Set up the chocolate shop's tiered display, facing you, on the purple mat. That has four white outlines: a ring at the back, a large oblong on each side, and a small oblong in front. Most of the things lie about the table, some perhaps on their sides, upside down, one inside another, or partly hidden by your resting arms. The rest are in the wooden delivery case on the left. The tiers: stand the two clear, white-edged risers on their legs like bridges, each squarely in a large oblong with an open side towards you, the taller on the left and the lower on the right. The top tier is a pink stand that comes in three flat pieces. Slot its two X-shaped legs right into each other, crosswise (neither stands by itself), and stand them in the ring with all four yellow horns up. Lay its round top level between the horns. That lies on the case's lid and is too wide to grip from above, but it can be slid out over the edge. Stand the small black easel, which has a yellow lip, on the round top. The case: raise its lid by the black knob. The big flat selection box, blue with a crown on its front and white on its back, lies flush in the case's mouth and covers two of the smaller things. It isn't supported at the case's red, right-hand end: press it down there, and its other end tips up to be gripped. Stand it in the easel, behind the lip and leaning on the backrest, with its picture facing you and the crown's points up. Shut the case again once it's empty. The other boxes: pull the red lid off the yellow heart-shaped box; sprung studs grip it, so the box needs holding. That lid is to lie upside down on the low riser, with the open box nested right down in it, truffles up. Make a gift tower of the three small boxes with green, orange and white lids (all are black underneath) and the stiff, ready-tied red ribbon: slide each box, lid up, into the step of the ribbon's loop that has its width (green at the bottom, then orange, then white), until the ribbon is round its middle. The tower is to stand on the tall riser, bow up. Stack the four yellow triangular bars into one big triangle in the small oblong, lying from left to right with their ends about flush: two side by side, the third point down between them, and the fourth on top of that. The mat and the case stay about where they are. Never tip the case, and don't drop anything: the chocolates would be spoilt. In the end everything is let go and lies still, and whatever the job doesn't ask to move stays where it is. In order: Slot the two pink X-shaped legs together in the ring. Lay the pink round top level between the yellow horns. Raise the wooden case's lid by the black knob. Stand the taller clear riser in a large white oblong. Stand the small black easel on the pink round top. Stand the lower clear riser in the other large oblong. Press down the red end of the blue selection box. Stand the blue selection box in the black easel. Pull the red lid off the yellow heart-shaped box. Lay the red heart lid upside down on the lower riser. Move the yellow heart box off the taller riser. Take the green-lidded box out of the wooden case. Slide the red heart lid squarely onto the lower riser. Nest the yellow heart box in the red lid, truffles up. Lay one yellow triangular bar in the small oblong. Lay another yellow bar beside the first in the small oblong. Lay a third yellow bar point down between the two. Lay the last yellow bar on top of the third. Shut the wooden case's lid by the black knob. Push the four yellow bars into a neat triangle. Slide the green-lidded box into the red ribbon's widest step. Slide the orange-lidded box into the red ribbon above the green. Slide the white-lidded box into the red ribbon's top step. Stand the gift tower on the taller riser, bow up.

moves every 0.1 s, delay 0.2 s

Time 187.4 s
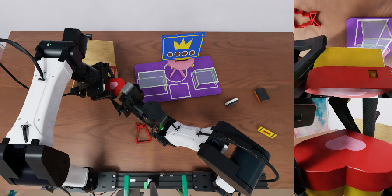C569 R471648315424506564564500577072 L473641314550586504489502599068

R501533500494500492490 L500483503
R501536500494500492490 L501482503503500500490
R501538500493501492490 L501481503504500500490
R501540500493501491490 L501482504504500500490
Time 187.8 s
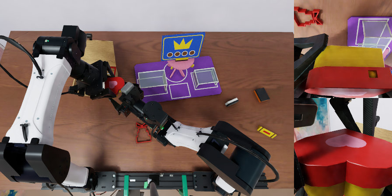C569 R471646315423503564564500577072 L473639314550587502489503599068

R502541500493501490490 L501486504504500500490
R503533500494501492490 L501490503
R503530500495501492490 L501492503
R503530500495501493490 L501492503
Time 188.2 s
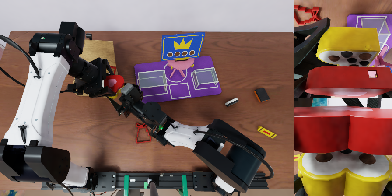C569 R471650315423505564564501577072 L473636315550587504489502599068

R503529500495501493490 L501492502
R503528500495501493490 L501495501
R503526499495501493490 L501497500
R503523499496501494490 L501497500
